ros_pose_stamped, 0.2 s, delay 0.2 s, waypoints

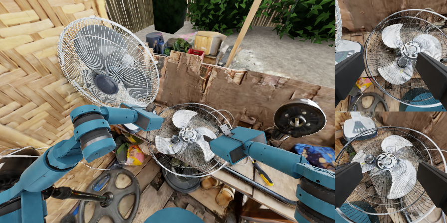R 529 -128 287, 63 40 -67, 54 -84 0, 72. L 576 122 324, 60 -31 -74, -45 -89 0, 67. Camera 270 4 727, 64 14 -76, 13 -99 -7
right_pose: {position: {x: 0.5287, y: -0.1278, z: 0.2870}, orientation: {x: -0.876, y: -0.259, z: -0.391, w: 0.115}}
right_gripper: {position: 0.0720}
left_pose: {position: {x: 0.5762, y: 0.1219, z: 0.3235}, orientation: {x: 0.908, y: -0.218, z: 0.348, w: 0.084}}
left_gripper: {position: 0.0674}

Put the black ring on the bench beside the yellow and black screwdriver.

right_pose: {position: {x: 0.5285, y: -0.1280, z: 0.2864}, orientation: {x: -0.875, y: -0.264, z: -0.390, w: 0.110}}
left_pose: {position: {x: 0.5755, y: 0.1420, z: 0.3695}, orientation: {x: 0.909, y: -0.214, z: 0.348, w: 0.078}}
left_gripper: {position: 0.0676}
